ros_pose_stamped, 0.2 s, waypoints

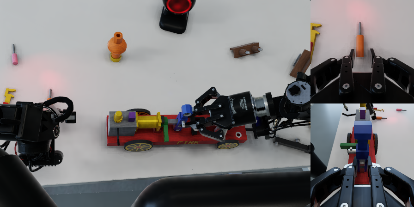R 313 -35 98, 1 87 -50, 100 0 1, 21. L 372 291 22, 51 -2 -86, -3 -100 0, 33. Camera 3 197 883, 41 -18 -89, -9 -98 16
right_pose: {position: {x: 0.3129, y: -0.0353, z: 0.0984}, orientation: {x: -0.611, y: -0.614, z: -0.357, w: 0.349}}
right_gripper: {position: 0.0206}
left_pose: {position: {x: 0.3724, y: 0.2909, z: 0.0221}, orientation: {x: 0.965, y: -0.014, z: 0.264, w: 0.006}}
left_gripper: {position: 0.0333}

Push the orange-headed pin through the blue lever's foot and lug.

right_pose: {position: {x: 0.3131, y: -0.0351, z: 0.0983}, orientation: {x: -0.614, y: -0.614, z: -0.352, w: 0.349}}
right_gripper: {position: 0.0000}
left_pose: {position: {x: 0.3711, y: 0.2940, z: 0.0197}, orientation: {x: 0.966, y: -0.014, z: 0.258, w: 0.003}}
left_gripper: {position: 0.0000}
